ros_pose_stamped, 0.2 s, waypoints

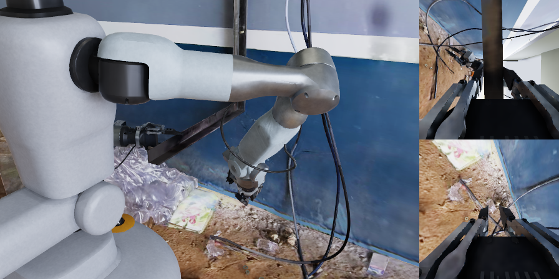R 474 -234 225, 51 21 -83, 83 -39 41, 22. L 361 -42 453, 44 -90 0, 0 0 100, 39. Camera -478 -712 955, 75 50 -42, 56 -83 0
right_pose: {position: {x: 0.4745, y: -0.2342, z: 0.2249}, orientation: {x: 0.786, y: 0.547, z: 0.282, w: 0.062}}
right_gripper: {position: 0.0220}
left_pose: {position: {x: 0.3609, y: -0.0418, z: 0.4526}, orientation: {x: 0.689, y: 0.159, z: 0.159, w: 0.689}}
left_gripper: {position: 0.0386}

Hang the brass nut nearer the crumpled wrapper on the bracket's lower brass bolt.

right_pose: {position: {x: 0.4632, y: -0.2430, z: 0.2043}, orientation: {x: 0.798, y: 0.542, z: 0.261, w: 0.046}}
right_gripper: {position: 0.0222}
left_gripper: {position: 0.0274}
